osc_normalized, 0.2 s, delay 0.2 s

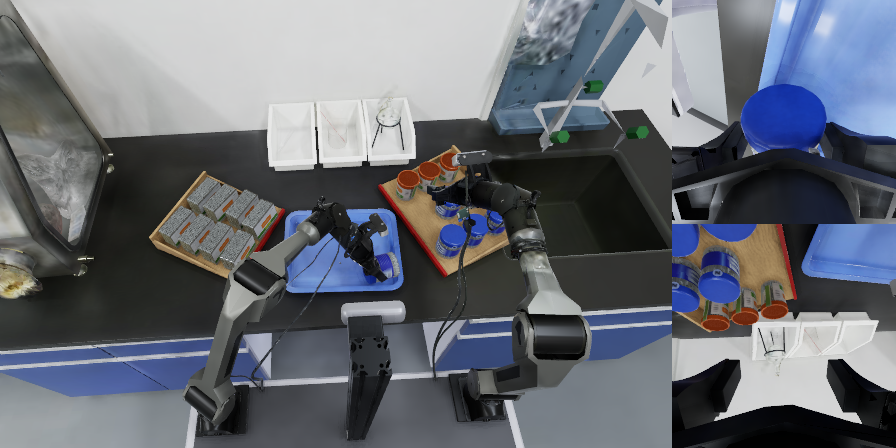R 419 -258 272, 70 26 -66, -23 96 14, 80. L 317 -85 78, -20 -53 -82, 89 25 -38, 68. Camera -174 33 1032, 55 -2 -83, -5 -100 -1

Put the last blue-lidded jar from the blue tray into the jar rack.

[-0.066, 0.033, 0.118, -0.001, -0.137, 0.073, -0.90, 0.002, -0.006, 0.000, 0.000, 0.097, 0.126, -0.27]
